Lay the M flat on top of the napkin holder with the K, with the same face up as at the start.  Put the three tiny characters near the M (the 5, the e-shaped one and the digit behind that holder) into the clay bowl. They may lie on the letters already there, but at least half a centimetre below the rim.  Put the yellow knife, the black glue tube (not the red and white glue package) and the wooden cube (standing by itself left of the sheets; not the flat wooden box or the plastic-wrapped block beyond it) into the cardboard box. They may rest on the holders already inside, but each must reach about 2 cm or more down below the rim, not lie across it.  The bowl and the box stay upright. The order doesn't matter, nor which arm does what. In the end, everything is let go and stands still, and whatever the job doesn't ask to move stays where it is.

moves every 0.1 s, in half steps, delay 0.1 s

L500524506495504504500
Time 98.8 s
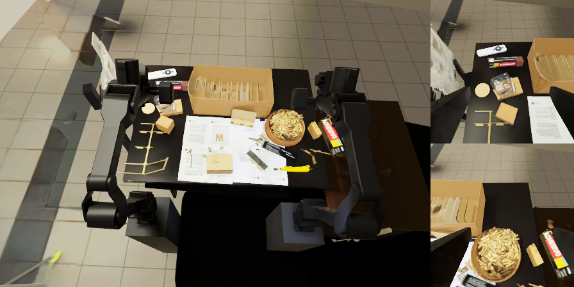C562 R582666382502566575600501496087 L447666390506564577600500493087

L502586520480516510500
L503660526465532516500
L502710516454542515500
L502714491453546511500
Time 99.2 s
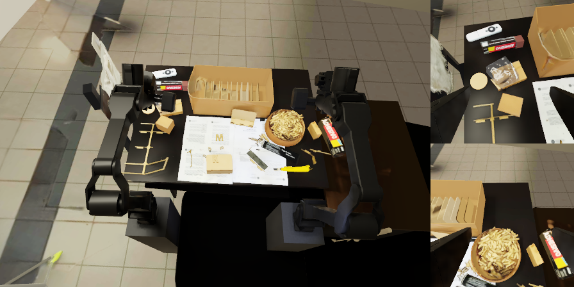C562 R582666382502566575600501496086 L448687393511577563597504478087

L503680472462540505500
L503616472475526501500
L501548487491510498500
L500508500
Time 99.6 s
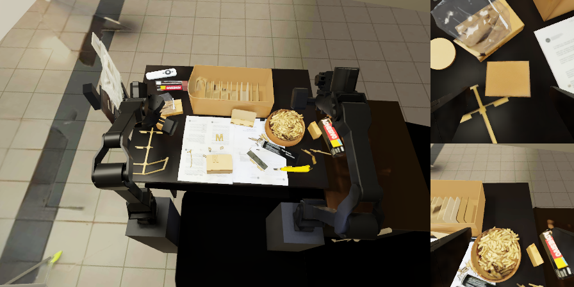C562 R582666382502566575600501496086 L448718388521589540589499455087

hold
hold
hold
L501508504500500500494
L502518506500500500494
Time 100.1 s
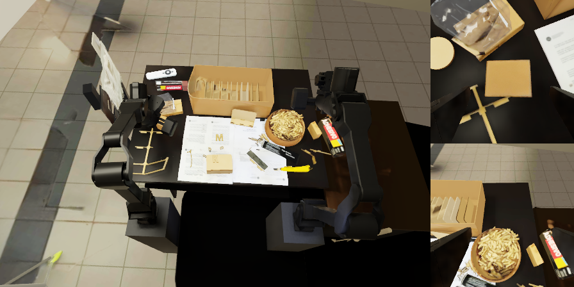C562 R582666382502566575600501496086 L448718389522589540589499455084

L502524508498498501495
L502526508
L503524510
L505524509
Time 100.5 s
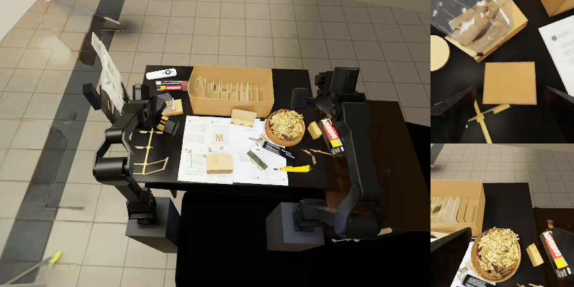C562 R582666382502566575600501496086 L448723390521589540589499455074

L505522511
L505522511
L504518507
L504514505
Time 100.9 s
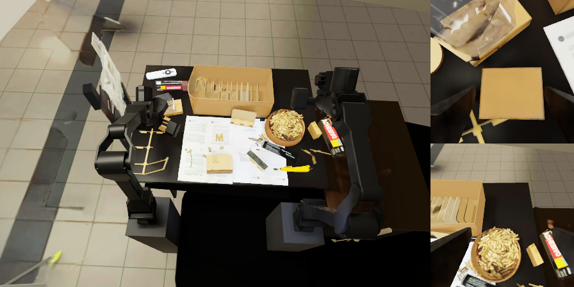C562 R582666382502566575600501496086 L449727392521589540589499455075

L501508504500500500494
L501504502500500500494
L500500500500500500488
L499500498500500500488
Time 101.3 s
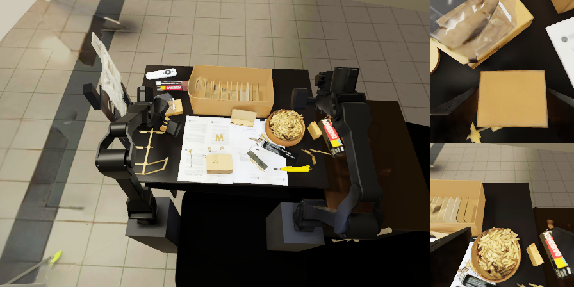C562 R582666382502566575600501496086 L450729393521589540589499455065

L500502500500500500494
L500500500500500500488
L500500500500500500488
L500500500500500500488
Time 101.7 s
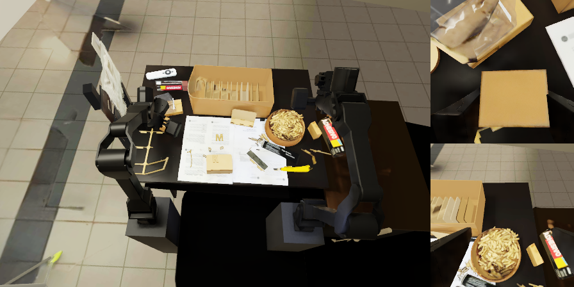C562 R582666382502566575600501496086 L450729393521589540589499455051

L500500500500500500488
L500500500500500500494
L500500500500500500488
L500500500500500500494
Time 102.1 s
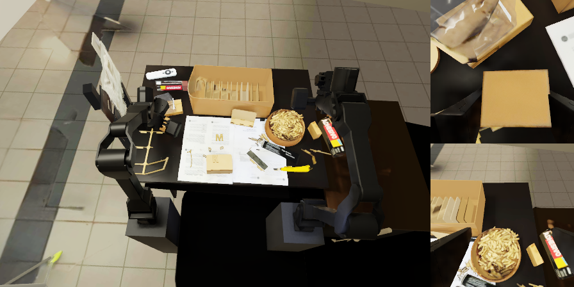C562 R582666382502566575600501496086 L450729393521589540589499455049

L500500500500500500494
L498478501500498500494
L499458498500498500504
L503420503502490499500
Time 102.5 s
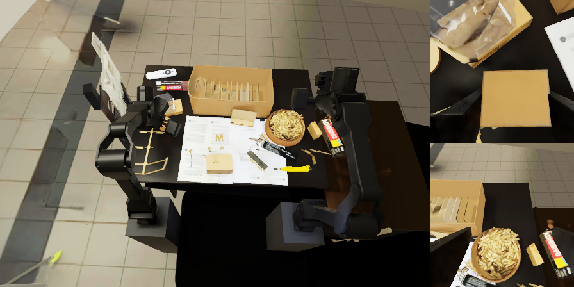C562 R582666382502566575600501496086 L450726392521589540590499456049

L506394507502482499500
L526390520500478500500
L545400533501478502500
L561408541500480500500
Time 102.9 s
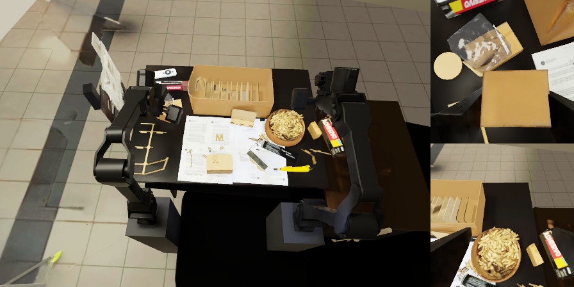C562 R582666382502566575600501496086 L453707395516589542594499466050

L565414546500480500500
L569414547500478500500
L567416547500478500500
L564420544500480500500
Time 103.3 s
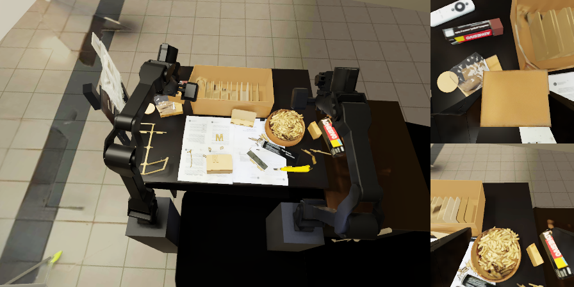C562 R582666382502566575600501496086 L467690405509590544598500480050

L561424541502482499500
L536458523500490500500
L510484507
hold
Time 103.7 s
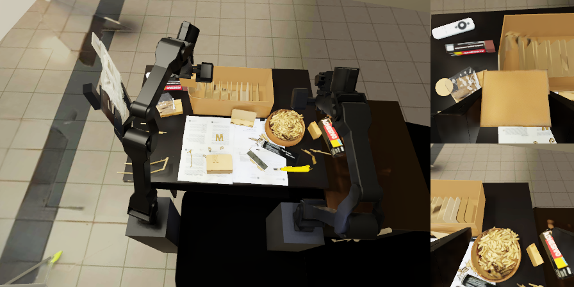C562 R582666382502566575600501496086 L476679411504589545599501490050

hold
hold
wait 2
L522522519500498500500
L570578555500494500500
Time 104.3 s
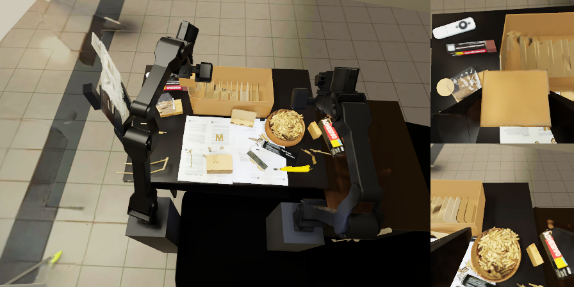C562 R582666382502566575600501496086 L476679412504590544599501490050

L610628575500492500500
L597620558500494500500
L546558524
L508510506
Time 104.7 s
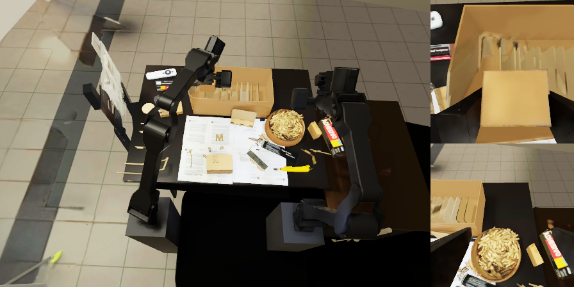C562 R582666382502566575600501496086 L494700422502590544600501493050

L496498501
hold
hold
hold
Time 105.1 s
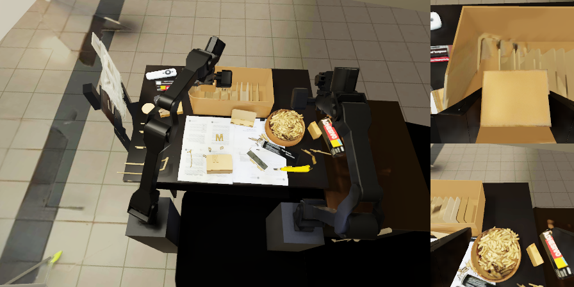C562 R582666382502566575600501496086 L494700423502590544600501494050

L500510506
L501518510
L502524514
L502524514
L499524513
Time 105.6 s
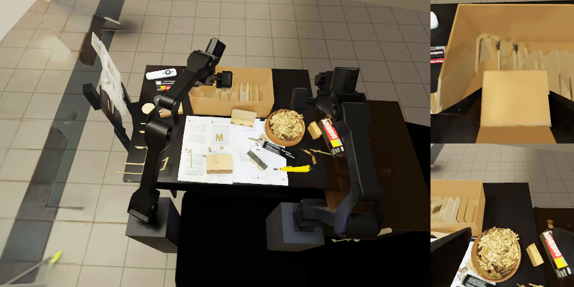C562 R582666382502566575600501496086 L494704425502589545600501494050

L499524513
L501522512
L501518510
L502510506500500500518
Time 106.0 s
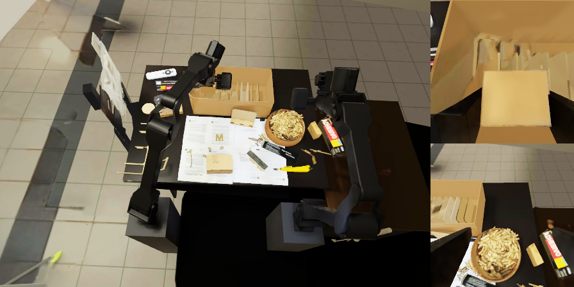C562 R582666382502566575600501496086 L494708427502590544600501494050

L501502502500500500518
L500500500500500500511
hold
hold
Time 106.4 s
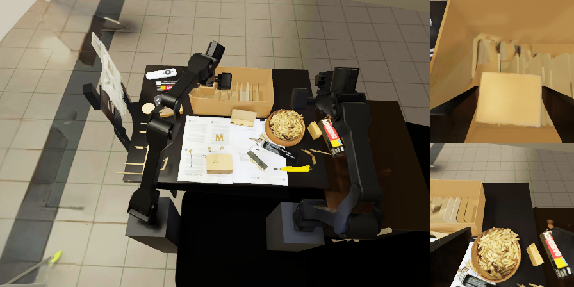C562 R582666382502566575600501496086 L494709428502590544600501494067

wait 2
L501484496
L500468492
L498436484502498499500
L495412476504498499500
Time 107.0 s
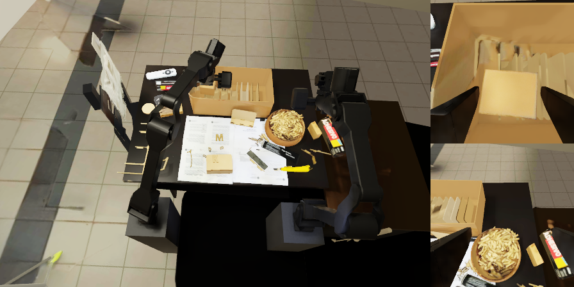C562 R582666382502566575600501496086 L494705427502590544600501494067

L471408471506498500500
L447418465
L428434464504498501500
L421440462
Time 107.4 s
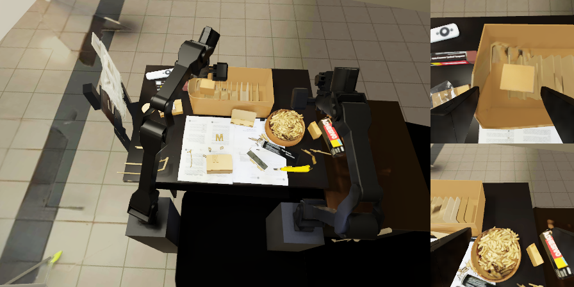C562 R582666382502566575600501496086 L487687421501588548600502495067

L419444463504498499500
L419442463504498499500
L417444463504498499500
L419442463504498501500
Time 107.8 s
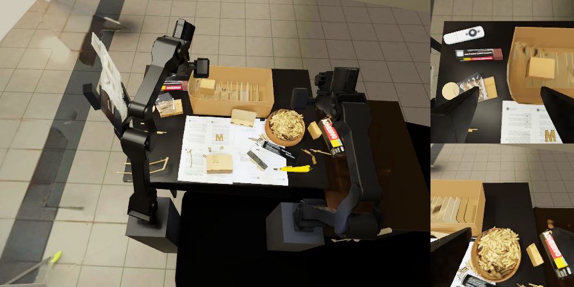C562 R582666382502566575600501496086 L471675414501586550600501497067

L419442463504498501500
L419442463504500499500
L417440463506500498500
L417440463
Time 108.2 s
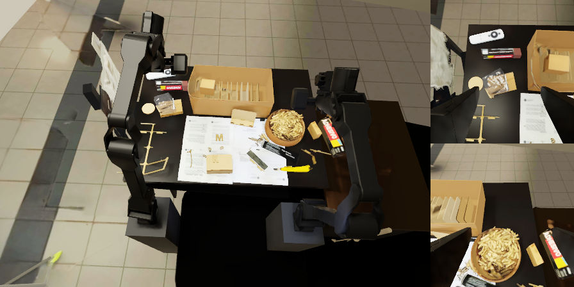C562 R582666382502566575600501496086 L454663407501585553600501498067

L423444463504498501500
L430448466
L462470482
L488490493
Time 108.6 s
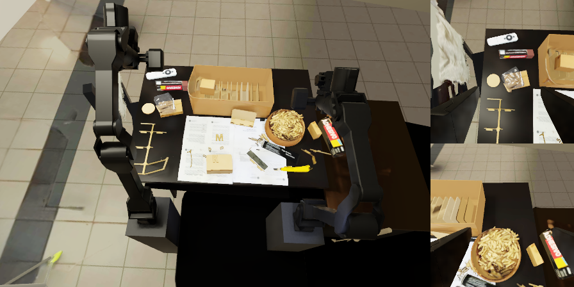C562 R582666382502566575600501496086 L439652400500583555600501499067

hold
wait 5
R500502500
R502508499497498497500
R504516499494494493500
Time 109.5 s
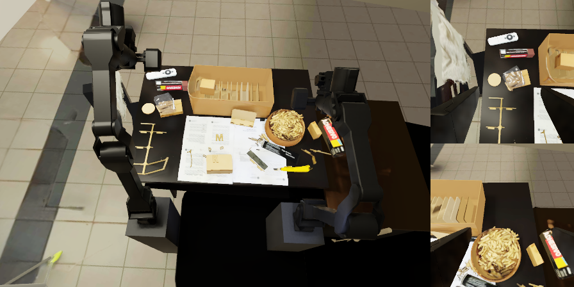C562 R582667382502566575600501497086 L439652400501584555600500498067

R508526498490490488500
R509534495487486485500
R511540495485484483500
R512546492482480482500
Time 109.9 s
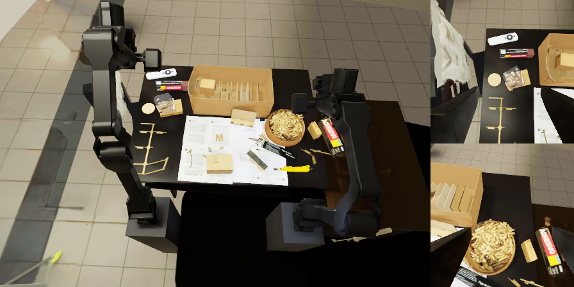C562 R583672381502571571600493505086 L439652400501584555600500498067

R514552490482478482500
R513558488480474481500
R513560486478470481500
R515562481476468482500
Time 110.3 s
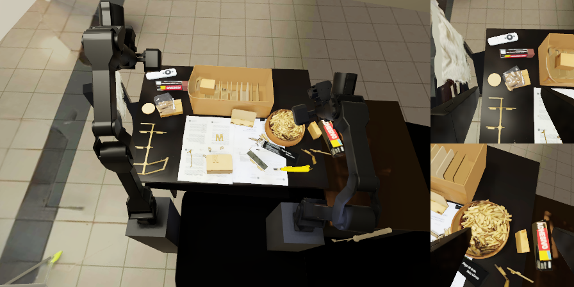C562 R586682379499579561596483523086 L439652400501584555600500498067

R514564477476466482500
R513566473477464484500
R512564470476462488500
R512564468476460490500
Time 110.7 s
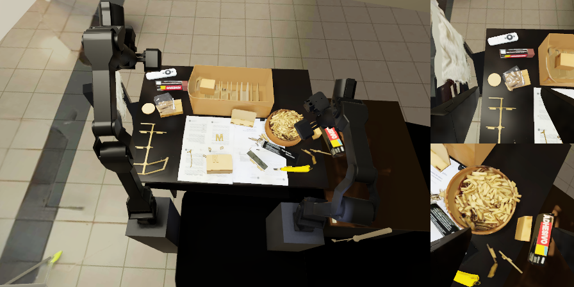C562 R588694374495588547585479549086 L439652400501584555600500498067

R511562466479458491500
R508560462479456493500
R505556459481456497500
R503552460484458500500
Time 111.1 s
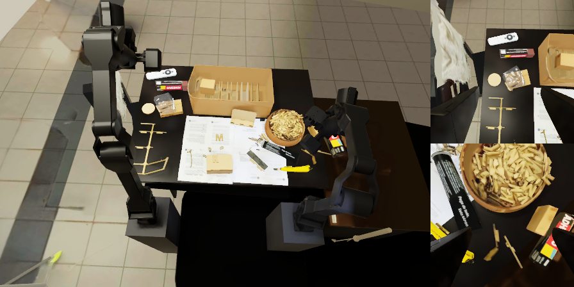C562 R590706367487594531566485574086 L439652400501584555600500498067

R501550458485458504500
R499544459487458506500
R496542457490460507500
R495538460493462510500
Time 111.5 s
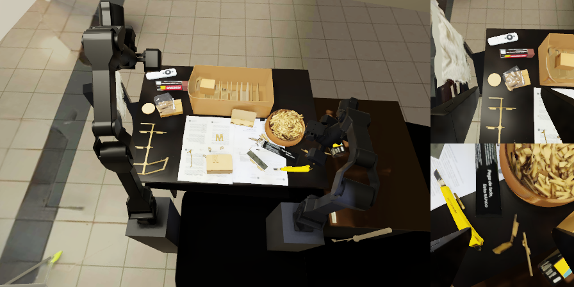C562 R590715358476596516542495591086 L439652400501584555600500498067

R493534460494464510500
R492526465495466512500
R493524467497470511500
R492520471499474513500
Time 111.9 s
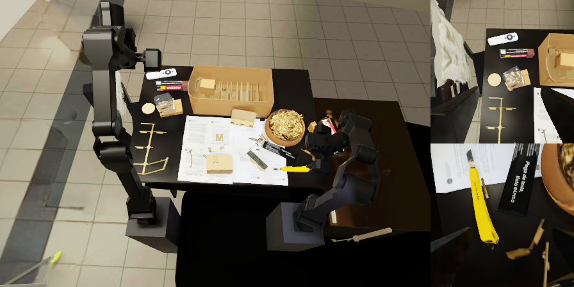C562 R589721351465594506519500598086 L439652400501584555600500498067

R492518473499476513500
R492514477501480510500
R492512479501482510500
R493508483500486508500
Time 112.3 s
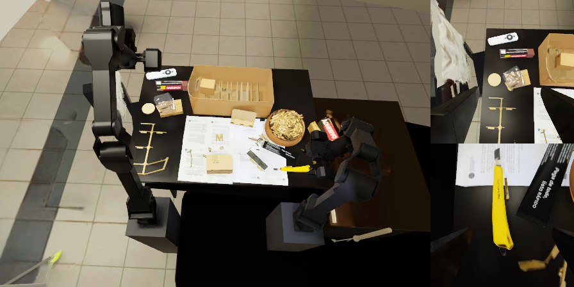C562 R587724346457590501503501600086 L439652400501584555600500498067

R497504488502492506500
R498504492
hold
hold
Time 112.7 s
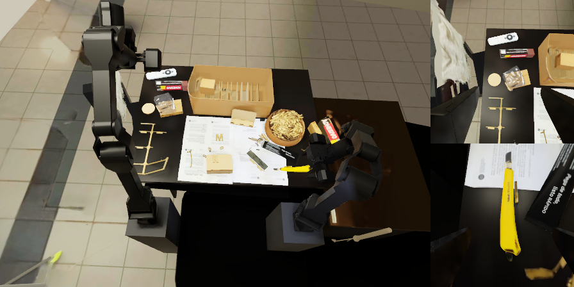C562 R586725344454589499498500600086 L439652400501584555600500498067

hold
hold
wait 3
R500500500500498500460
R501500502500498500460
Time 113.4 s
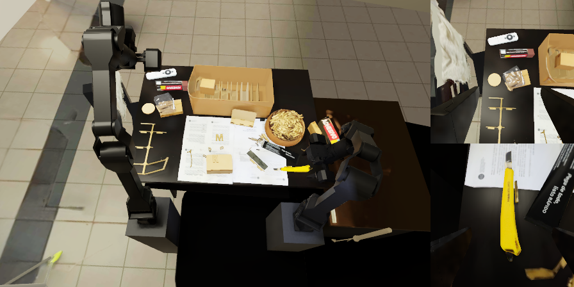C562 R586725344454589499498500600079 L439652400501584555600500498067

R500498500500500500464
R500498500500500500486
R500500500498500501506
hold
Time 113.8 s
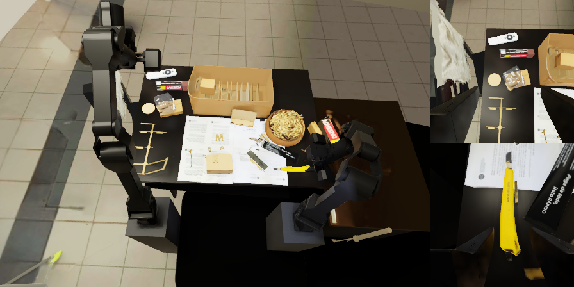C562 R586725344454589499498500600037 L439652400501584555600500498067

hold
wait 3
R499504498
R497508497
R497510497
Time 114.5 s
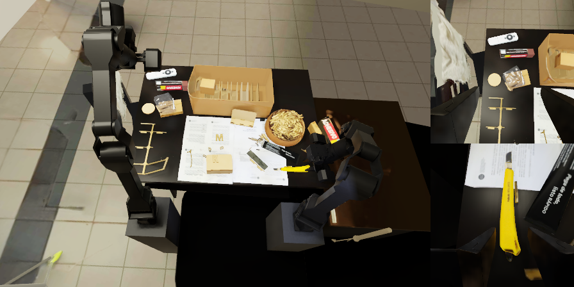C562 R586725344453588499498500600034 L439652400501584555600500498067

R498508499
R498506499
R500506500
R500508500
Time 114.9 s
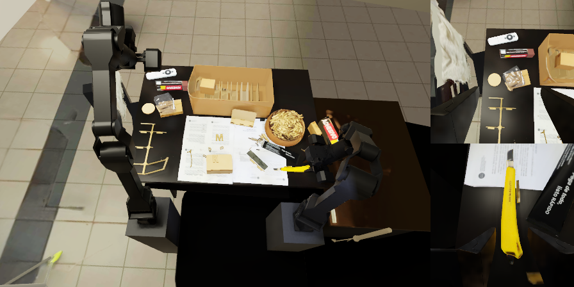C562 R586727343454589499498500600034 L439652400501584555600500498067

R498510499
R498510499
R500510500
R500510500
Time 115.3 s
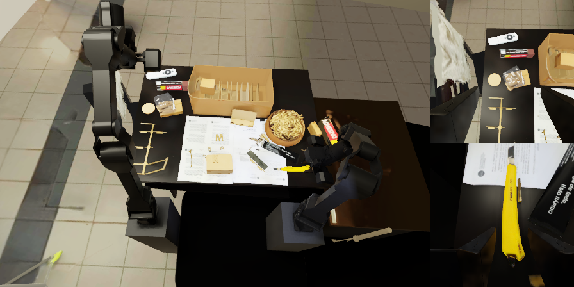C562 R585729343454589499498500600034 L439652400501584555600500498067

R500510500
R500508500
R500508500
R500508500
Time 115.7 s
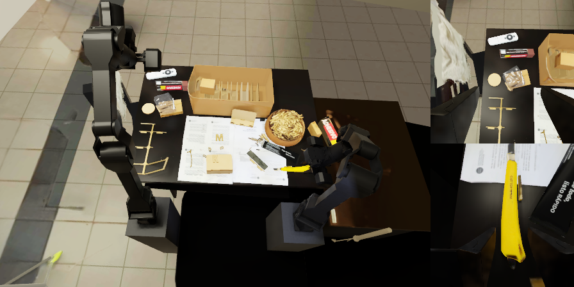C562 R586730343454589499498500600034 L439652400501584555600500498067

R500506500
R500506500
R498508499
R499508498
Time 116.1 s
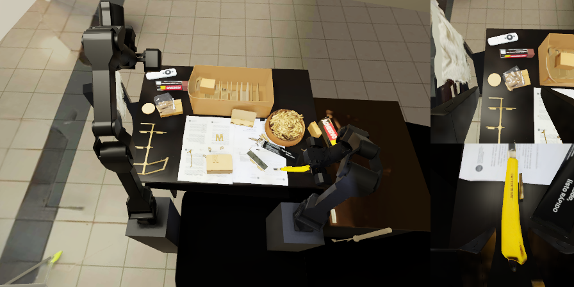C562 R585732343454589499498500600034 L439652400501584555600500498067

R500508500
R500508500
R500500500
R500500500
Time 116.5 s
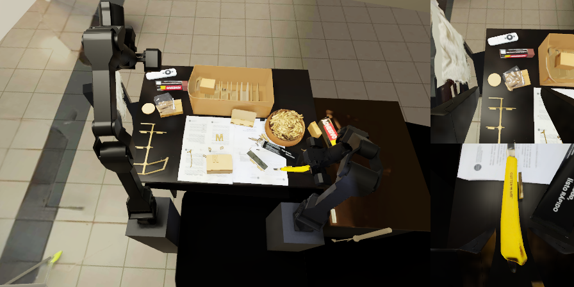C562 R585732343453588499498500600034 L439652400501584555600500498067

R500500500
R502498499
R502496499
hold
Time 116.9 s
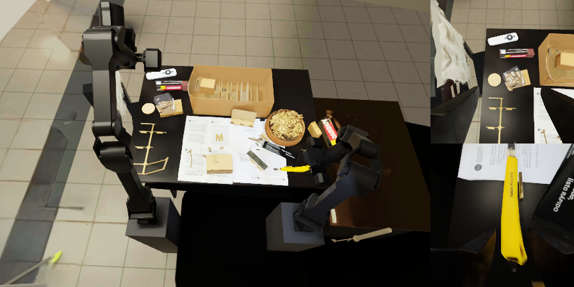C562 R586732343453588499498500600034 L439652400501584555600500498067

hold
hold
hold
R498498501
R496498499502500499500
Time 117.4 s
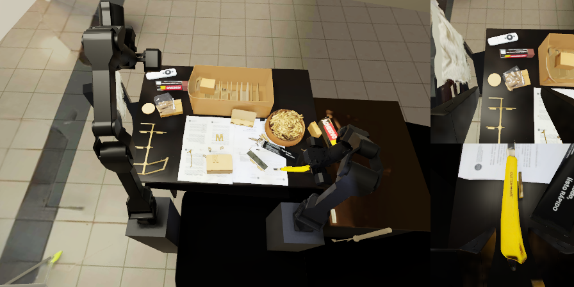C562 R586732343453588499498501600034 L439652400501584555600500498067

R498500499502500499494
R500500500502500499494
R500500500500500500488
R500500500500500500488
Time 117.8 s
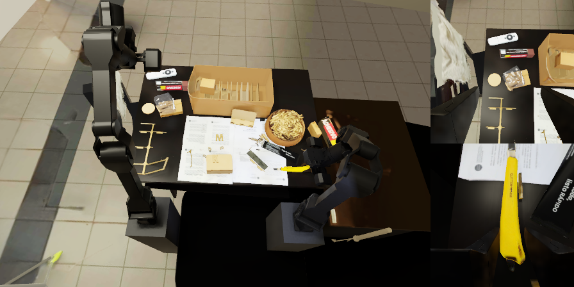C562 R586731343454589500498499600025 L439652400501584555600500498067

R499500498501500502488
R500500500500500500488
R499500498498500501489
R498500501500500500489
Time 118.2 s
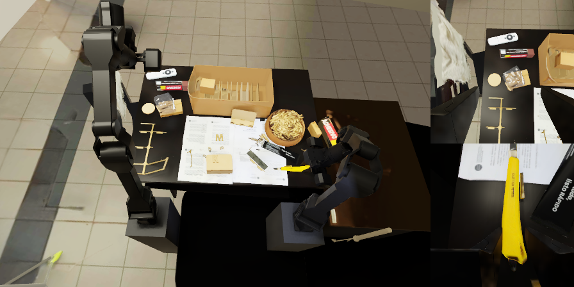C562 R585731343454589500498499600020 L439652400501584555600500498067

R500500500500500500494
R500500500500500500494
R500482500500502500494
R500466500500502500504
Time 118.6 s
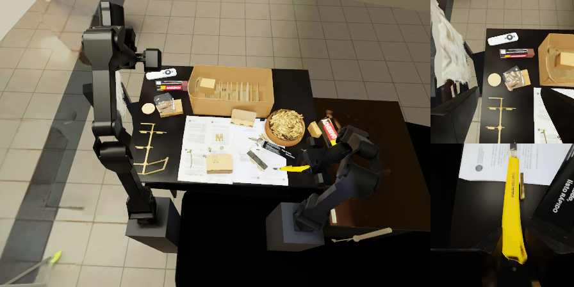C562 R585731343454589499498499600020 L439652400501584555600500498067

R497434505500516500500
R496414509499528498500
R483412536498534494500
R468424557498534492500
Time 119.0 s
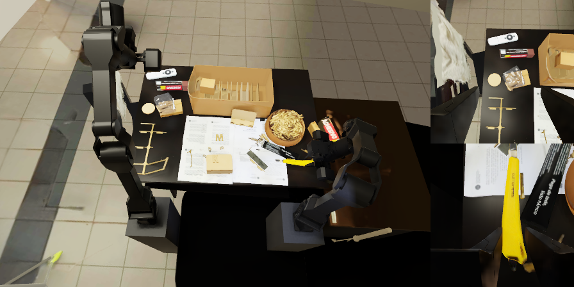C562 R585718345455589504510500599020 L439652400501584555600500498067

R460434573501534496500
R457438577502536499500
R457438577502534501500
R455438577503534503500
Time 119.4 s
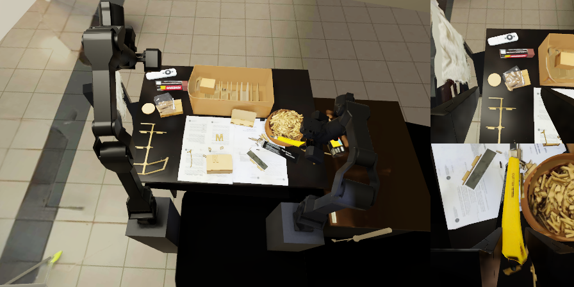C562 R577705359461591514534501594020 L439652400501584555600500498067

R458440578502534501500
R458440578500534500500
R458438578499536498500
R458438578499534498500
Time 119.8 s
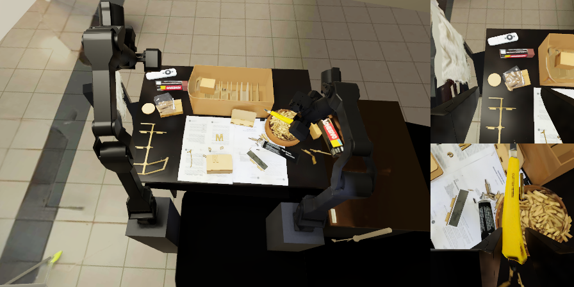C562 R569693375466591523555500583020 L439652400501584555600500498067

R460442573499532498500
R463446569500530500500
R478470539500518500500
R493490512502506499500
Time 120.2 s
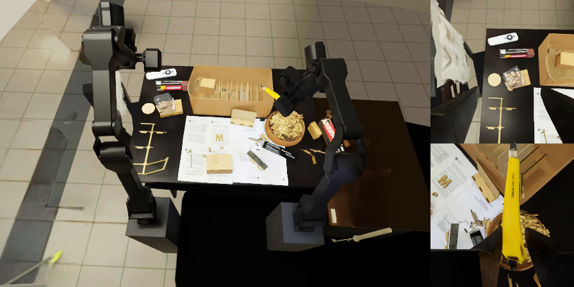C562 R562683389473592528571499570020 L439652400501584555600500498067

hold
hold
hold
hold
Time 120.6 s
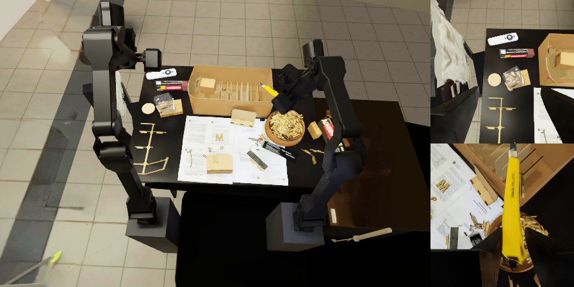C562 R561683390474592529572499569020 L439652400501584555600500498067

hold
R496500509
R487510535500504500500
R473522566498506501500
R458536589498508501500
R449548600500508500500
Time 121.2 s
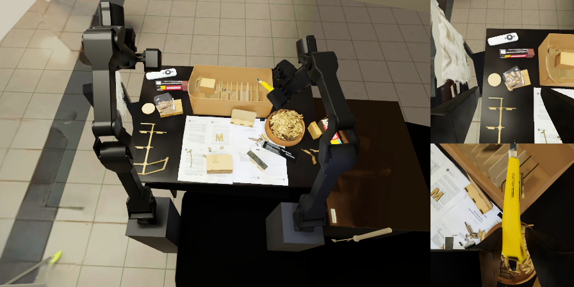C562 R558686399475592529574499567020 L439652400501584555600500498067

R442558597500508500500
R445558584500508500500
R454552565500506500500
R470534542
